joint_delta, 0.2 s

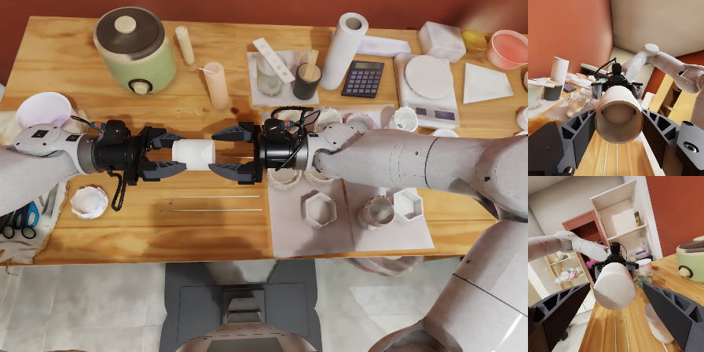R joints -157 57 120 -101 124 -34 50, 383 56 202, 1 100 0, 94 -1 -34, 80. L joints -16 -27 49 -92 -105 -17 -71, 380 117 201, 0 -100 0, -94 0 34, 59. Camera 146 1 721, 34 -7 -94, -3 -100 7

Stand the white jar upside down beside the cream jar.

R489524514502507496482501 L500500500500500500500480
